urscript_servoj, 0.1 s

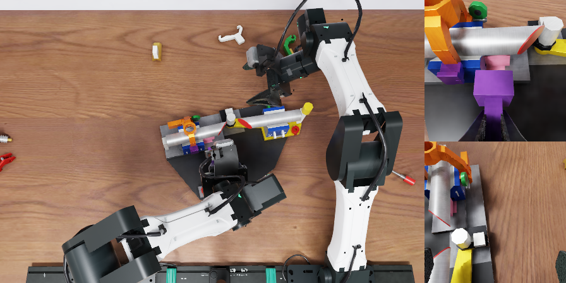R joints 6 135 120 -73 -54 -86, 451 -69 138, -6 80 -60, 100 6 -3, 94. L joints -62 102 59 -34 -49 -69, 268 13 87, 74 23 -64, 23 -97 -7, 11. Camera 41 24 908, 32 0 -95, 0 -100 0
servoj([0.1037, 2.3643, 2.0942, -1.2702, -0.9411, -1.5005]) # right
rq_move(2) # right
servoj([-1.0892, 1.7832, 1.0274, -0.6021, -0.8493, -1.2050]) # left
rq_move(225) # left

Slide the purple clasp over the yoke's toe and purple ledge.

servoj([0.0931, 2.3202, 2.0933, -1.2709, -0.9377, -1.4887]) # right
rq_move(0) # right
servoj([-1.1113, 1.7531, 0.9863, -0.5546, -0.8734, -1.2430]) # left
rq_move(255) # left
